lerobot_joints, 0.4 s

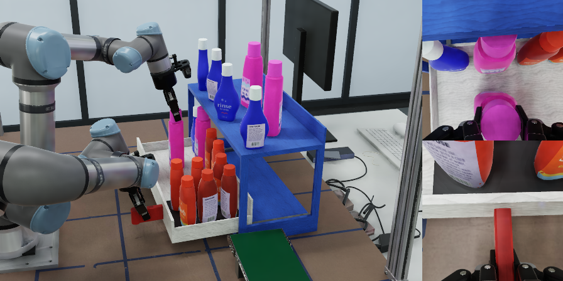R joints 148 -42 66 -126 -106 53, 387 357 66, 31 2 -95, 6 -100 0, 18. L joints -43 -98 -98 -63 78 45, 536 667 244, 26 0 -97, 0 -100 0, 41. Camera 269 -1102 1005, 19 88 -43, 98 -21 0
{"right_j1.pos": 148.3, "right_j2.pos": -42.0, "right_j3.pos": 66.3, "right_j4.pos": -126.1, "right_j5.pos": -106.2, "right_j6.pos": 52.8, "right_grip.pos": 20, "left_j1.pos": -43.4, "left_j2.pos": -98.3, "left_j3.pos": -98.4, "left_j4.pos": -62.6, "left_j5.pos": 78.1, "left_j6.pos": 45.4, "left_grip.pos": 47}

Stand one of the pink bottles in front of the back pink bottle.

{"right_j1.pos": 148.3, "right_j2.pos": -42.2, "right_j3.pos": 66.3, "right_j4.pos": -126.0, "right_j5.pos": -106.2, "right_j6.pos": 52.8, "right_grip.pos": 0, "left_j1.pos": -44.1, "left_j2.pos": -97.9, "left_j3.pos": -95.2, "left_j4.pos": -65.9, "left_j5.pos": 78.5, "left_j6.pos": 43.2, "left_grip.pos": 1}
